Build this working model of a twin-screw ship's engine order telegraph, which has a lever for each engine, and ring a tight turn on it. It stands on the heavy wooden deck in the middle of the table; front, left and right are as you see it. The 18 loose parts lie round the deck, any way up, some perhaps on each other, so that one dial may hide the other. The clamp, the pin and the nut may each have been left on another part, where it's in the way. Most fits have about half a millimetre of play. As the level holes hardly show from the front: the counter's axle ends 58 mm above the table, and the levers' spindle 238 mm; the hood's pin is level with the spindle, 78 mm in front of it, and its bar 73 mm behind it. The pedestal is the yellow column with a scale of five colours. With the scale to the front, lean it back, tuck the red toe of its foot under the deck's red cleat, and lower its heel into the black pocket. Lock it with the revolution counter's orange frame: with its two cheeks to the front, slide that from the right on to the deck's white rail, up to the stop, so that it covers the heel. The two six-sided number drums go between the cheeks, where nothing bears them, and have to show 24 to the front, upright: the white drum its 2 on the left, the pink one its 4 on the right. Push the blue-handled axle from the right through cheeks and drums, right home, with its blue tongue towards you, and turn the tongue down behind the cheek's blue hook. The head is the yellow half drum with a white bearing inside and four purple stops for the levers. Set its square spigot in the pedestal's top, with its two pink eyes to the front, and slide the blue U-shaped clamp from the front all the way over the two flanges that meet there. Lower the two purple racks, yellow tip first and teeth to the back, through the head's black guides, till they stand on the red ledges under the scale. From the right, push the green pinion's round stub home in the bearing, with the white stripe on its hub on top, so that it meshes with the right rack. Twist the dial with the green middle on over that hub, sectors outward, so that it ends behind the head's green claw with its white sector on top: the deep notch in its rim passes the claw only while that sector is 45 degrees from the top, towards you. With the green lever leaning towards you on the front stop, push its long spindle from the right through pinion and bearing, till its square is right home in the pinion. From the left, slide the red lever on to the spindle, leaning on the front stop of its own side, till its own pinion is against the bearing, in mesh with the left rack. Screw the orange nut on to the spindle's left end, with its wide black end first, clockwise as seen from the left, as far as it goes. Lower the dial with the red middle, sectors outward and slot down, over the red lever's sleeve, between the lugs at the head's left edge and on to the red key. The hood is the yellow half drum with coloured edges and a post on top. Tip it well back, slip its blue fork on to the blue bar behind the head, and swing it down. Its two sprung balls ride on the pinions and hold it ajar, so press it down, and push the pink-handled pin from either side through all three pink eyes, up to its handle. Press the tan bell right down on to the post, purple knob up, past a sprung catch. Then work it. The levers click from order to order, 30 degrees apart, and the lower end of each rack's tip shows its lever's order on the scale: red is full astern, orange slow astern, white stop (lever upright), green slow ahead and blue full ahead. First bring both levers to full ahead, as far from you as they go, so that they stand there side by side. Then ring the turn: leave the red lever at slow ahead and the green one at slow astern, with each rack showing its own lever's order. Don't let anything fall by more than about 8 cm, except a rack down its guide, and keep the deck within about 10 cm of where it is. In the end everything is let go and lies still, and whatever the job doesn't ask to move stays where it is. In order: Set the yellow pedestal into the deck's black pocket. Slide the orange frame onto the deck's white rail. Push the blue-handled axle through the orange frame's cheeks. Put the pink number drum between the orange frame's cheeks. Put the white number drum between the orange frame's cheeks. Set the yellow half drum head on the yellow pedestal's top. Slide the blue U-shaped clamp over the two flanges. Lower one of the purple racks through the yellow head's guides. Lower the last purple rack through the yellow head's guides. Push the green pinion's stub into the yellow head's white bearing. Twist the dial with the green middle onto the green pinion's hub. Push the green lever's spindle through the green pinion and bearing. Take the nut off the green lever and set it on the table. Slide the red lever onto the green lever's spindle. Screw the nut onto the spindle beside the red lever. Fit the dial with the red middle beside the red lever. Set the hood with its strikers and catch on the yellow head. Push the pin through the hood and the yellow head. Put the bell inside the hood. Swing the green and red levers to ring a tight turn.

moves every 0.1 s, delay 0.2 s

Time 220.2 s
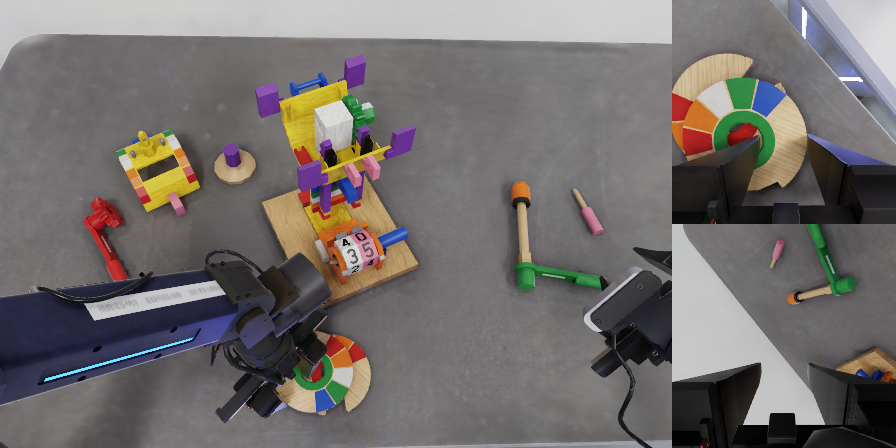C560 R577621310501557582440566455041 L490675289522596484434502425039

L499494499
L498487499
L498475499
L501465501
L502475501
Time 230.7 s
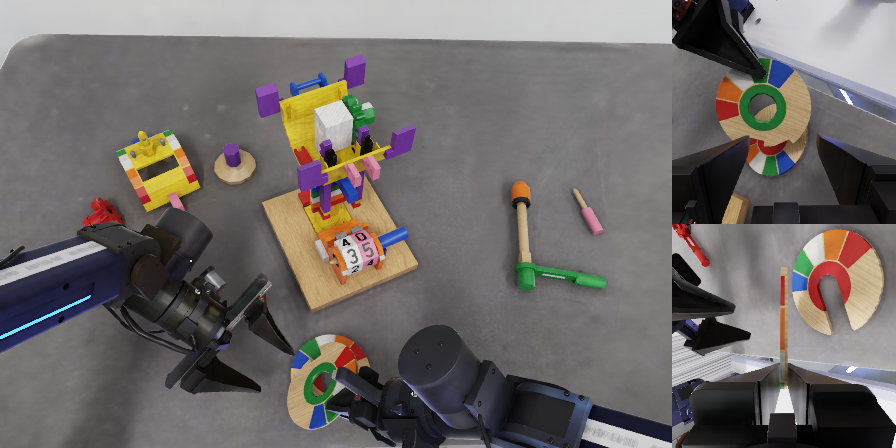C560 R500656280427568512564573476005 L484655292573560468435549443057

R498473513502506506496 L480495516512493506500
R497465517503508508496 L481495514511493506500
R498466517500509508496 L481494515511493506500
R498466516499509508496 L480494515511493506500
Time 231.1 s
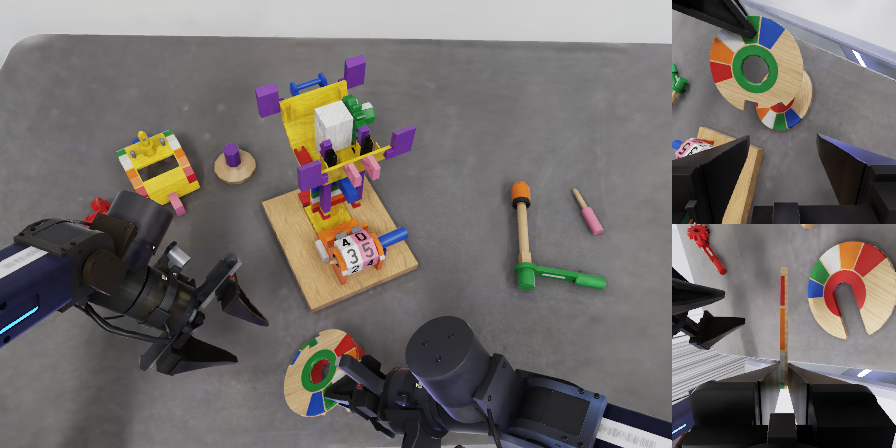C560 R499649284425563517559577475005 L476652299571569487437555445057

R497466516498509509496 L480494515511493506500
R497466516497509509496 L480493514511493506500
R498465517496510509496 L479492514511492506500
R499465517496510509496 L479492513511492506500
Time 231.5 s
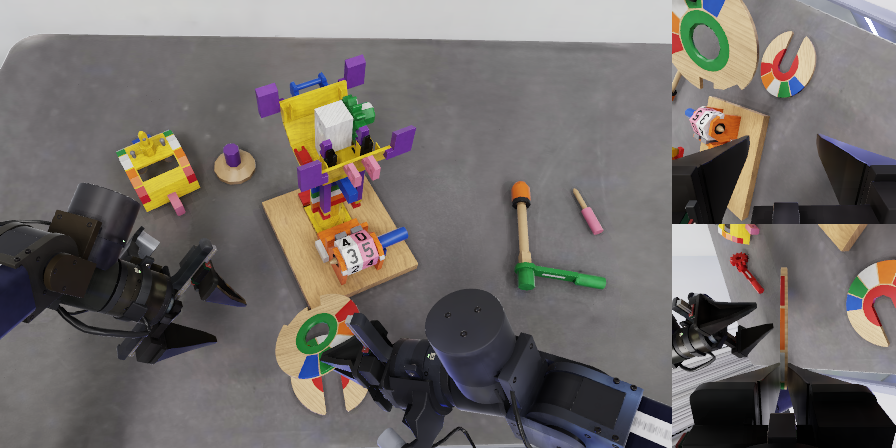C560 R498636290420555526547583470005 L470649305567574503438558447057

R500466517495510509496 L478491513511492507500
R500467518495510509496 L477491513511491507500
R500470517495510508496 L478491512511492507500
R501470518494510509496 L476490511511491507500
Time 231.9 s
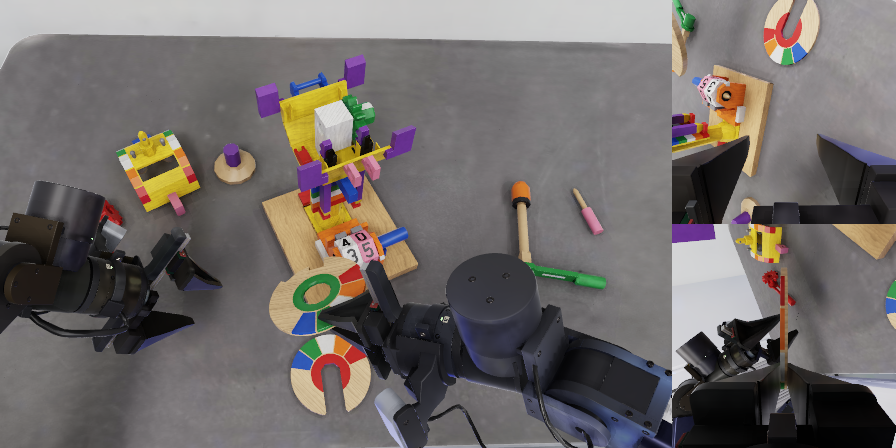C560 R498622297418546534533586461005 L462645309561577519440561448057

R503470520493511509496 L474489511511490507500
R502474517494510508496 L477490509510491506500
R502475517493510509496 L476489509511491507500
R504474520491511510496 L473487509512489508500
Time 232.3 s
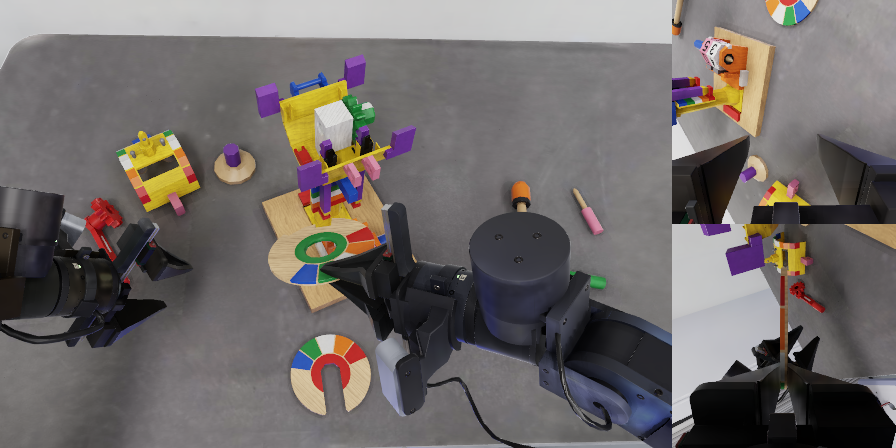C560 R498611303418540541520587454005 L455641312554577534441563449057

R503479517493509508496 L477489508509491507500
R504479518493510509496 L475487506509490507500
R505477522491512510496 L470484505511488508500
R504482517493509508496 L477487504509491507500
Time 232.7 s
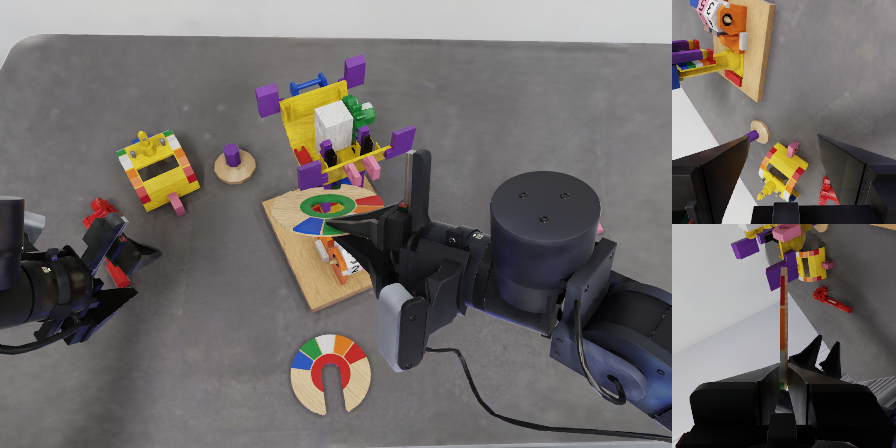C560 R499601311420534549502584445005 L446636315542576550443565450057

R505483517493509509496 L477488502509491507500
R506481521491511510496 L471484501511488508500
R508477526490513512496 L465479500513485509500
R509479527489513513496 L465479499513485510500
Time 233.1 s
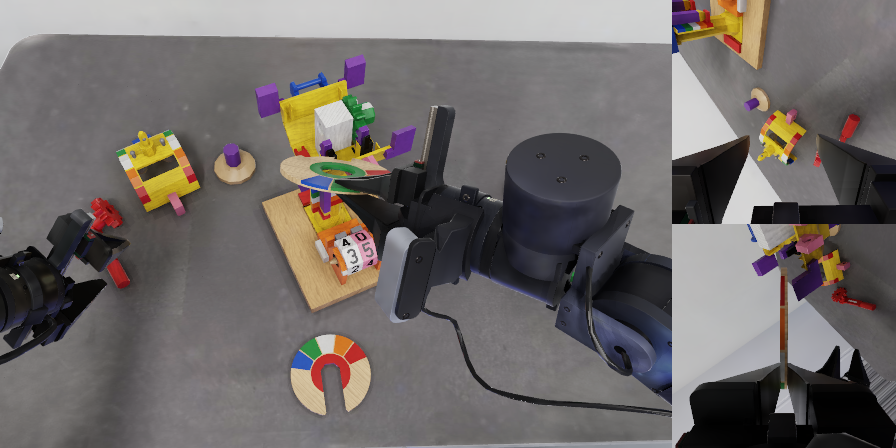C560 R501593318423531556486578439005 L438631315530572563444567450057

R509484527488513513496 L466479496513485510500
R509485527488513513496 L465479494512484510500
R510487527488514513496 L477486496508489507500
R511489527488514513496 L489493499504495504500
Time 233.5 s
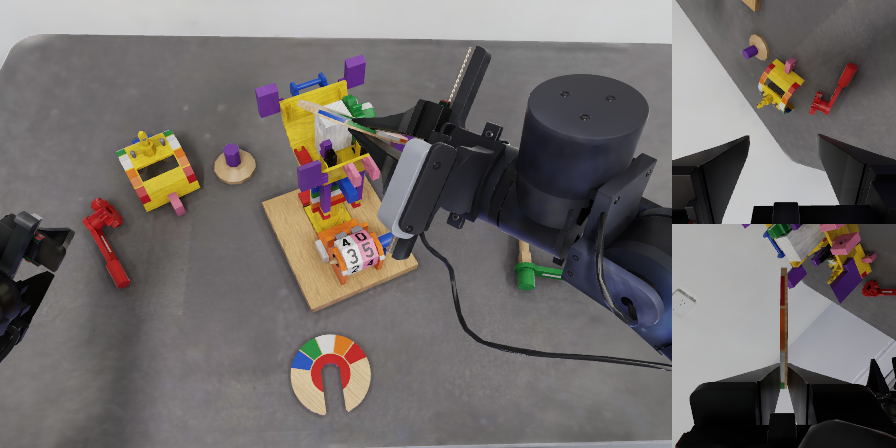C560 R505585328429527565465566434005 L426624314510563577447569451057

R512493528488513513496 L496497501
R512496528489513513496 L497498501
R512499528488514513496 L497498501
R512500527489514513496 L497498501
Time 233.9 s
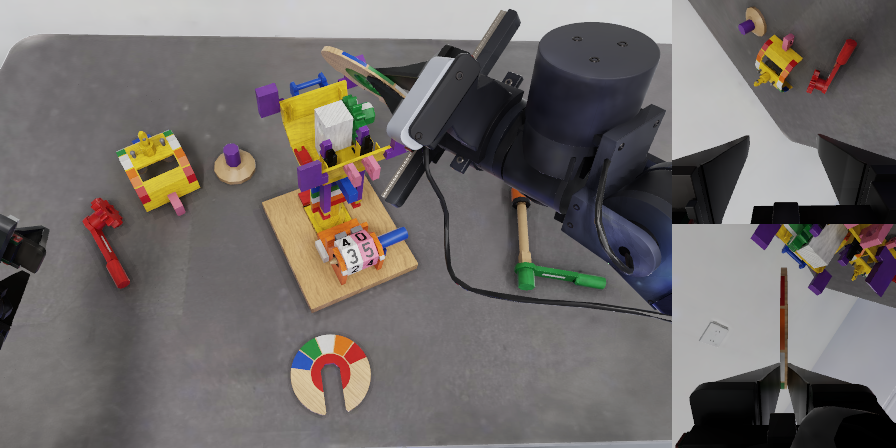C560 R509581338437526573444550434005 L423622313503560580448569450057

R513504528488514512496 L497498500
R513507528488513512496 L498499500
R513513527488513511496
R513517527487514511496
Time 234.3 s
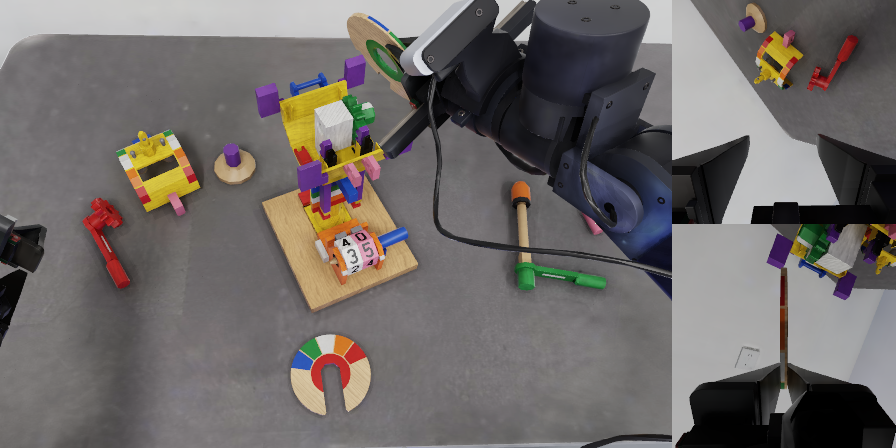C560 R514582348446528579427531439005 L422621313502559581447569451057

R512524526487513510496
R512529524486513508496
R507521515491508505496
R503522511492506503496
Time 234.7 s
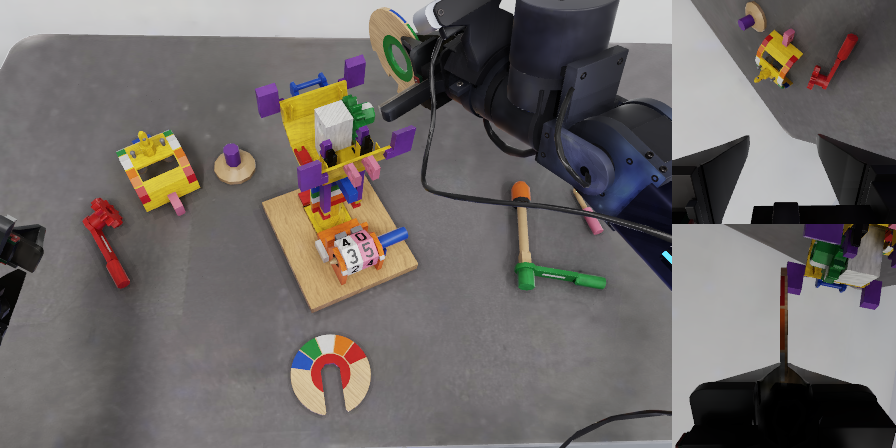C560 R519589358455536582415512448005 L422621313502559581447569451057

R501523509493505502496
R500527510492505502496
R501522507493504501496
R499518504495503500496
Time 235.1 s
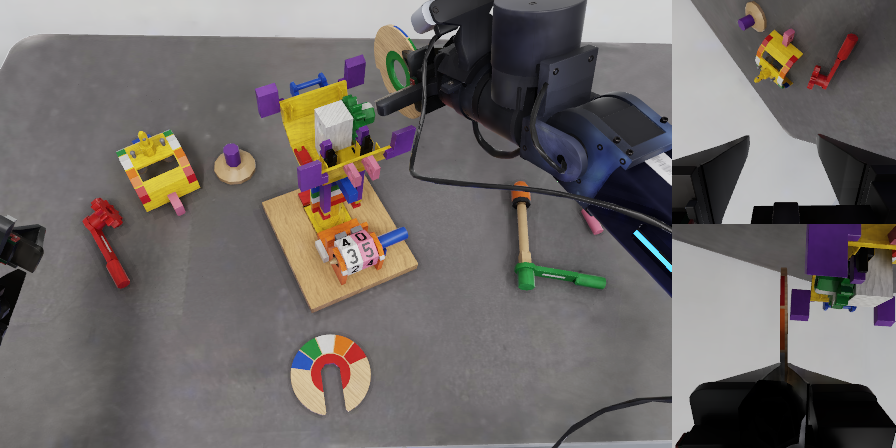C560 R520597361460543581411504454005 L422621313502559581447569451057

R497515502496502499496
R496514502497501499496
R496513502
R497512502498501500496
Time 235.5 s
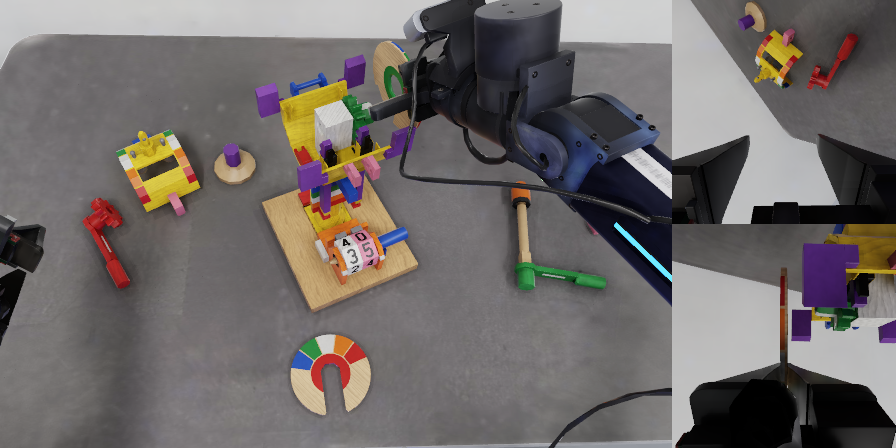C560 R520603362462548579410501456005 L422621313502559581447569451057

R496510502498501500496
R496510502
R497510501498501499496
R498507502
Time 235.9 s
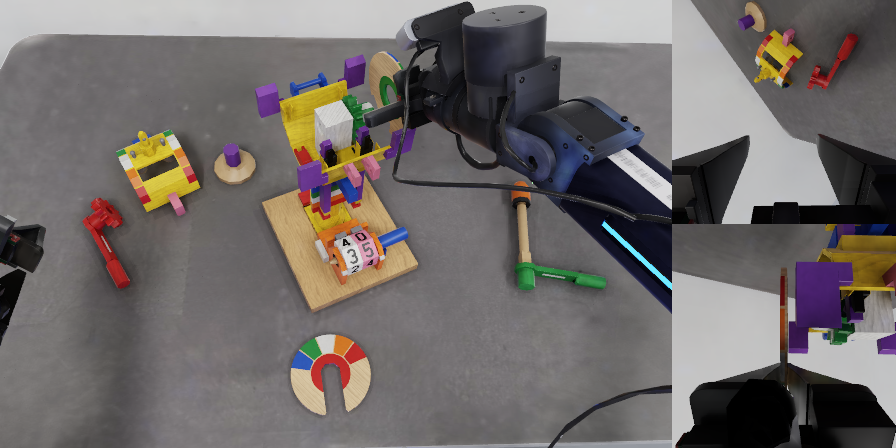C560 R519606362462550578410500456005 L422621313502559581447569451057

R499505502
R499502502
R499501502
R499501502
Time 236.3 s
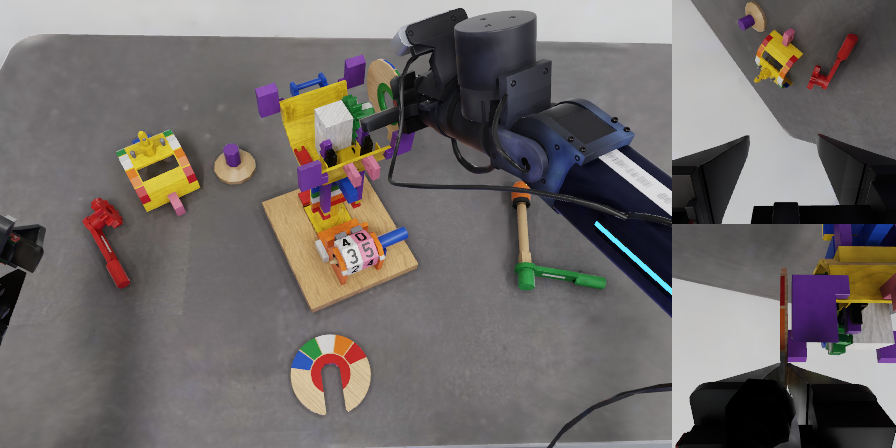C560 R518608362463552577410500456005 L422621313502559581447569451057

R499501502
hold
hold
hold
hold
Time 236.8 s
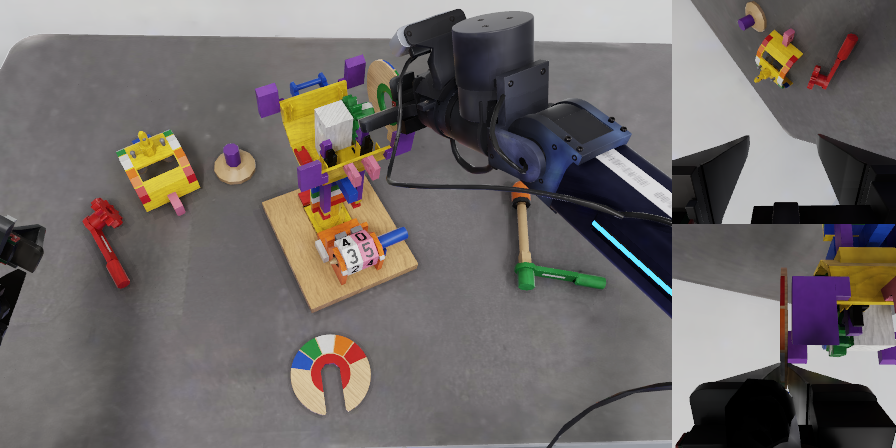C560 R518609362463552577410500457005 L422621313502559581447569451057

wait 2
R495500497
R489500494
R486501493
R489501494499501501496
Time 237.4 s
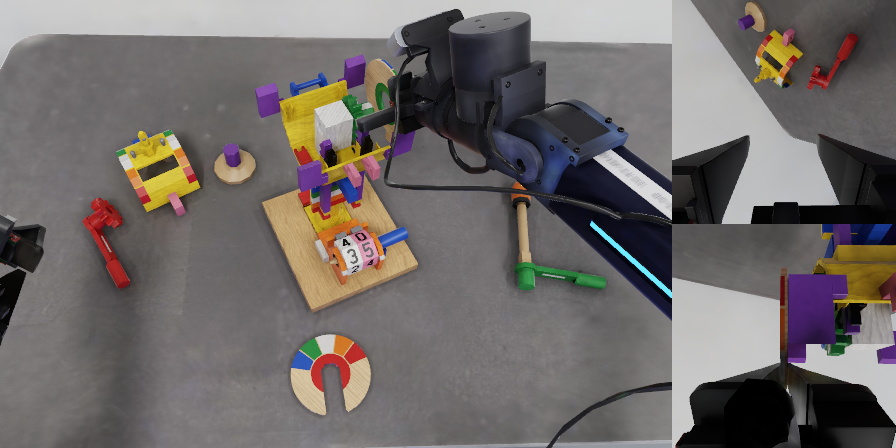C560 R517609362463552577410500457005 L422621313502559581447569451057

R494502497
R496501498
R497501498
R497500497
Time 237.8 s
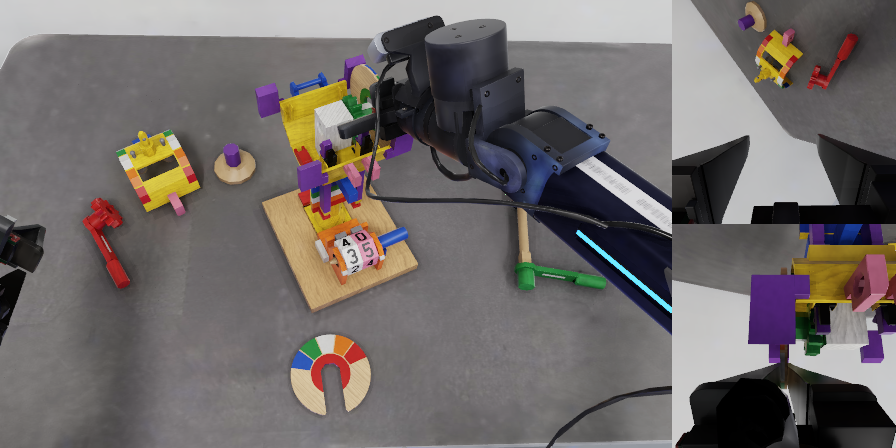C560 R513609360463552577410499457005 L422621313502559581447569451057

R497499497
R496499497
R495500497
R493501496
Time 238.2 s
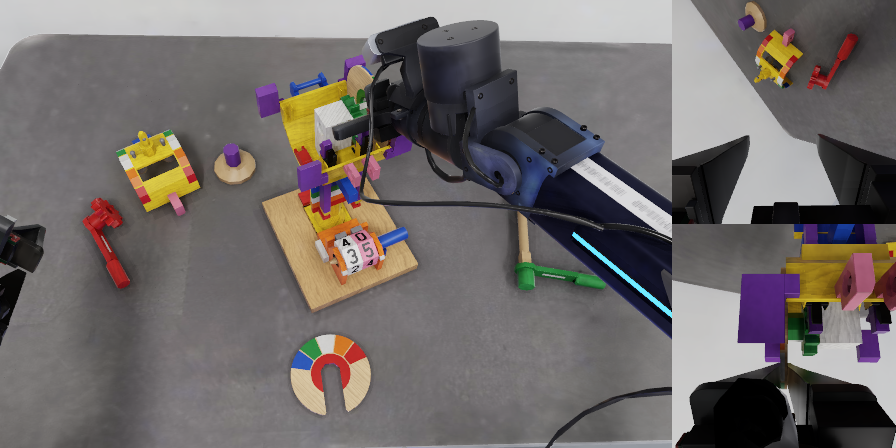C560 R512608359464552577409500458005 L422621313502559581447569451057

R493501496
R497501498
R499501499
hold
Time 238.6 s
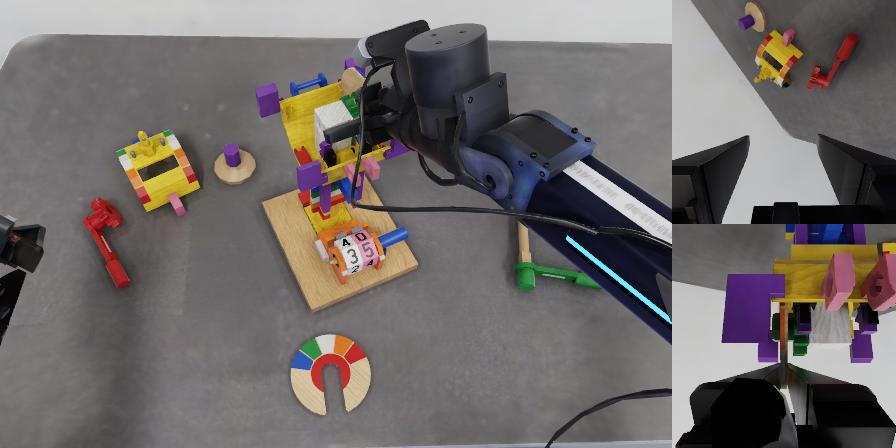C560 R510609358464552578409500458005 L422621313502559581447569451057

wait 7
R498501502493499497496
R497501504487499494496
R498502504483499492496
R499504503482500491496
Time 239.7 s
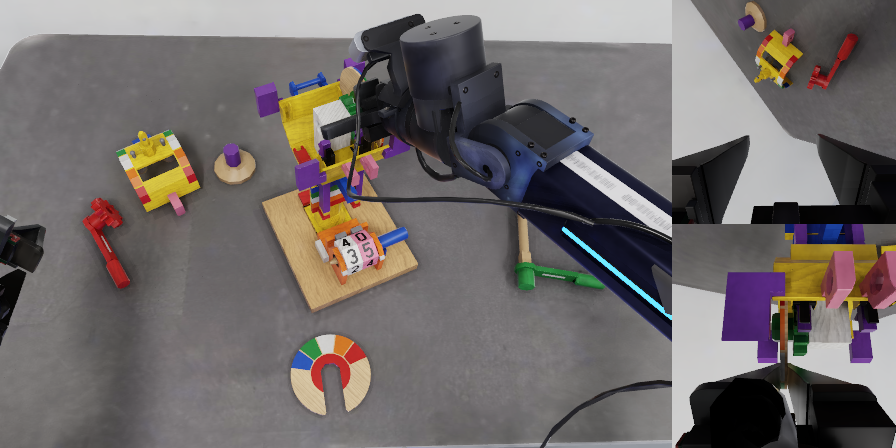C560 R509608359465556575409500458005 L422621313502559581447569451057

R499504502483500492496
R499504501485500493496
R500504499490500496496
R501504498495500499496
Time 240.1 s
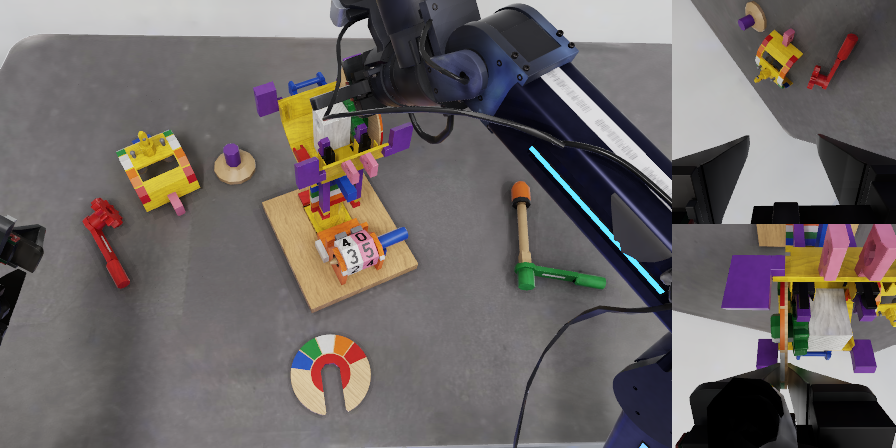C560 R508608361472574561409501458005 L422621313502559581447569451057

R501503498
R500502499
R500502500
R500502500
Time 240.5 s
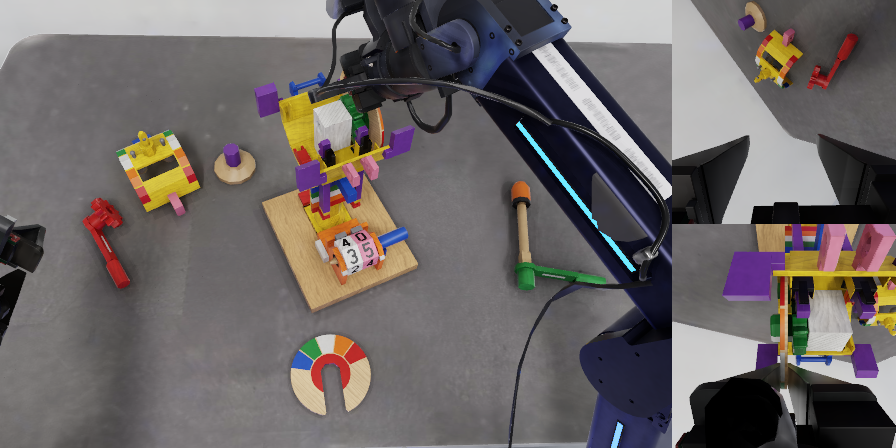C560 R508608361474578557409500458005 L422621313502559581447569451057

hold
hold
hold
hold
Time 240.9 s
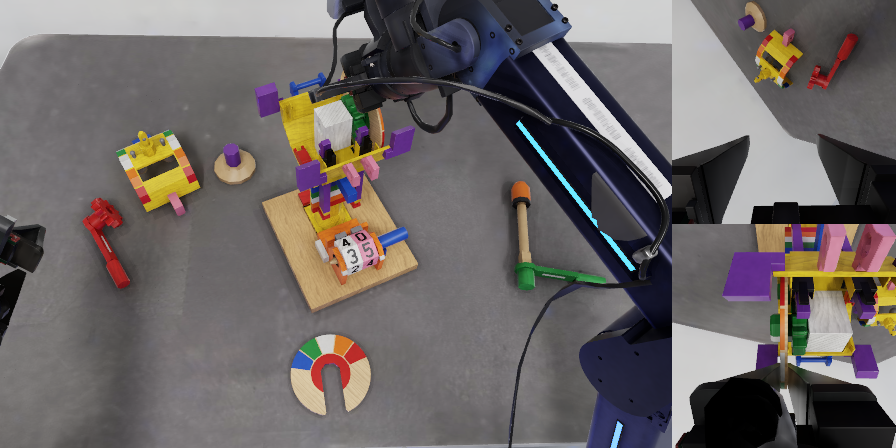C560 R508609361474578557409500458005 L422621313502559581447569451057

R500501499500500500514
R500501499500500500506
R500500500
R503498502
R502498501
R502498501
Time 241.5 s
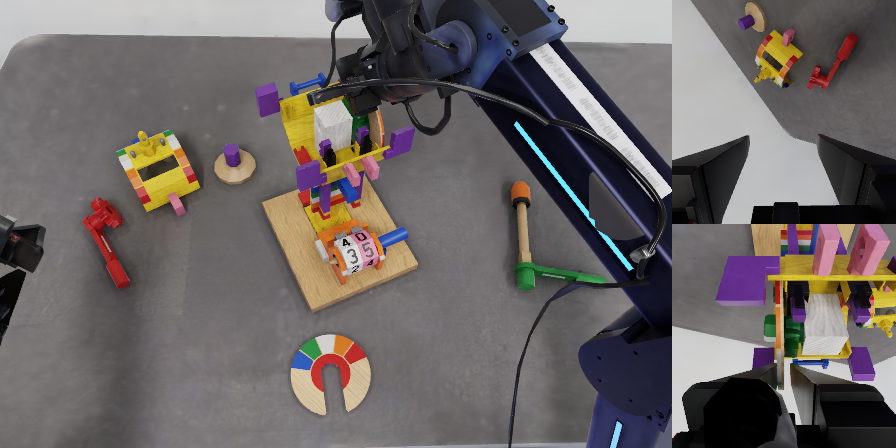C560 R507609360473578556410499457011 L422621313502559581447569451057

R501499501
R502499500505500501500
R502499499509500504500
R501496499513500506500
R501493500516500507500
R501494500517500508500
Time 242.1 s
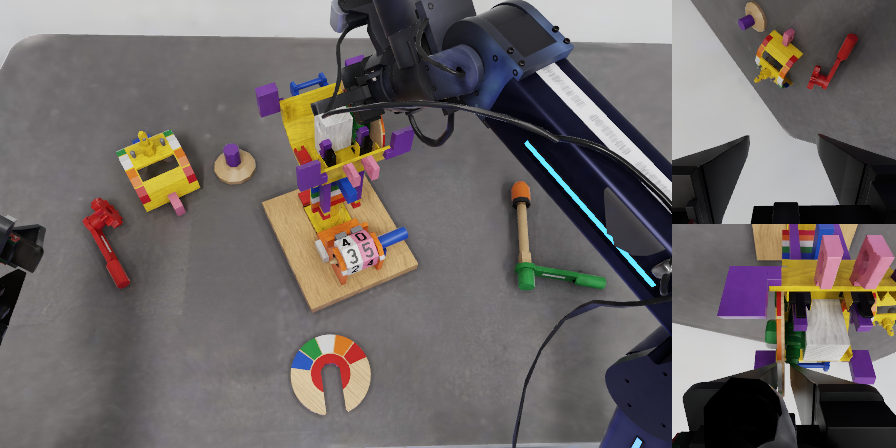C560 R508610359471574560409499458011 L422621313502559581447569451057

R501494499518500509500
R501493499518500509500
R500492499518500509500
R501492499518500508500
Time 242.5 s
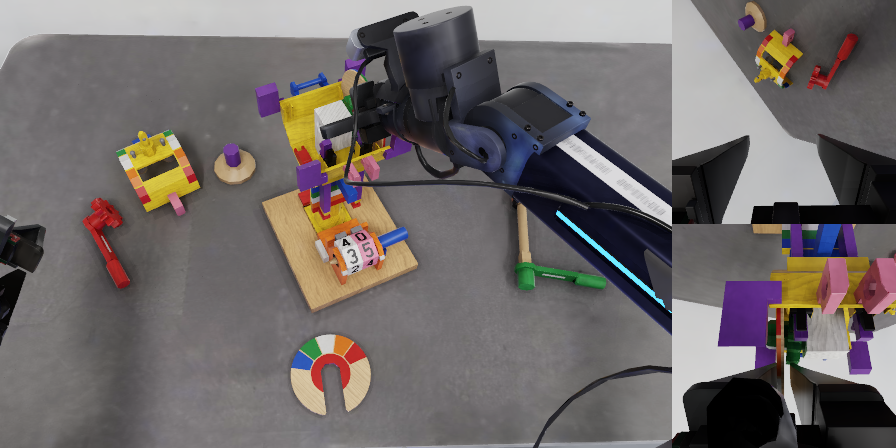C560 R509611358465558573410498457011 L422621313502559581447569451057

R501492498518500508500
R501492500513500506489
R501492501507500503489
R499494500503499501500
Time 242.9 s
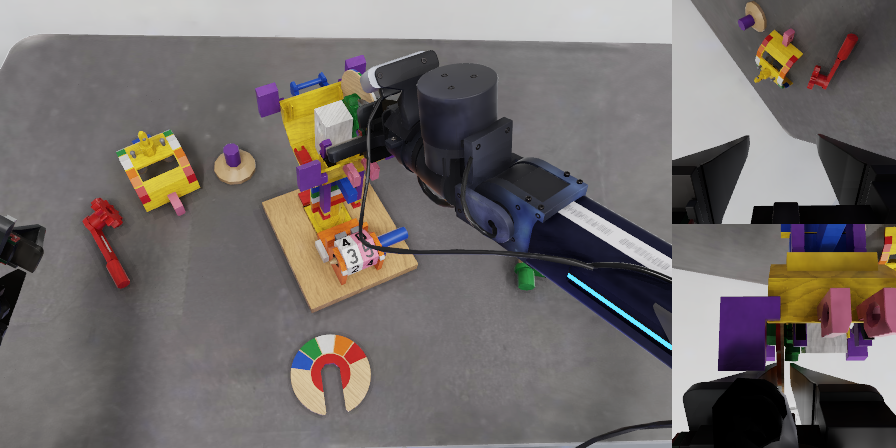C560 R510610357460539583410499457008 L422621313502559581447569451057

R499495499
R499496499
R499496499
R499497499
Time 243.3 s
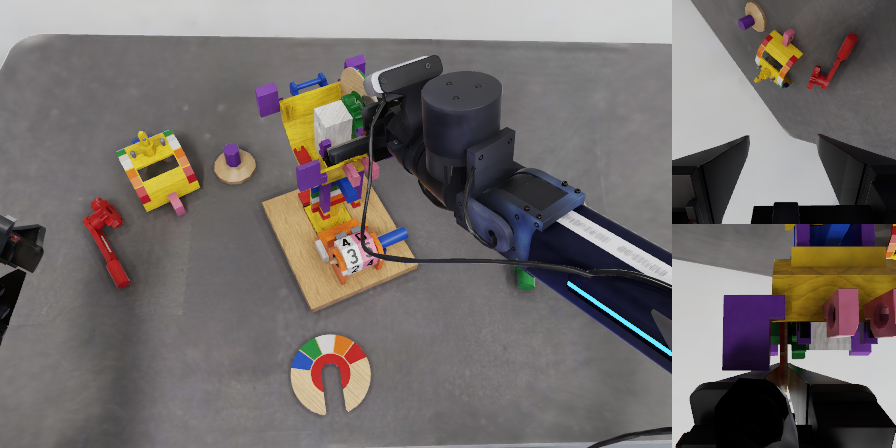C560 R510609357460536584409499458005 L422621313502559581447569451057

R499498500
R499498500
R499498500
R499498500
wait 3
R499499502494500498496
R498499503488500495496
R498501504485500493496
